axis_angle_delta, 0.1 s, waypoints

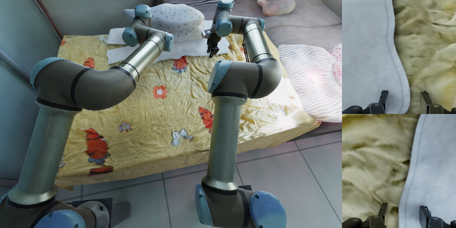R 884 -353 21, 1 0 -100, 99 13 1, 44. L 826 58 20, 0 0 -100, -99 -14 0, 44. Camera 75 4 751, 45 -7 -89, -8 -100 4

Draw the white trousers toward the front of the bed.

right position: -0.2 0.1 -0.5; rotation: 0.35 0.92 -0.17 0.4; gripper: 4.4
left position: -0.1 0.0 -0.4; rotation: 0.18 0.52 -0.84 0.8; gripper: 4.4
